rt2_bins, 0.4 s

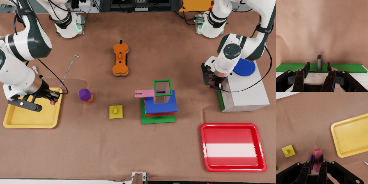R 626 -399 284, 1 -1 -100, -25 -97 1, 22. L 453 470 72, -1 17 -99, -100 -4 0, 50. Camera 874 25 1039, -35 -3 -93, -1 100 -2

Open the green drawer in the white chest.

0 136 131 132 128 128 128 254 128 128 128 128 128 128 109
